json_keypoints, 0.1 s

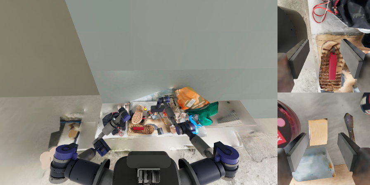R 665 -190 26, 10 1 -99, 7 -100 0, 44. L 431 167 170, 0 0 -100, 100 -1 0, 44. Camera -108 40 1339, 65 -1 -76, -1 -100 1
{"right": {"points": [653.2, -191.0, 145.7, 663.1, -157.9, 26.4, 667.5, -222.1, 26.3]}, "left": {"points": [430.2, 167.2, 289.7, 462.3, 166.4, 169.8, 398.7, 167.4, 169.6]}}

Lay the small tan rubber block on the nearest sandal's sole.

{"right": {"points": [652.9, -191.2, 142.6, 663.0, -158.5, 23.3, 667.4, -221.5, 23.2]}, "left": {"points": [430.3, 167.5, 289.8, 461.7, 166.6, 169.9, 399.7, 167.6, 169.6]}}
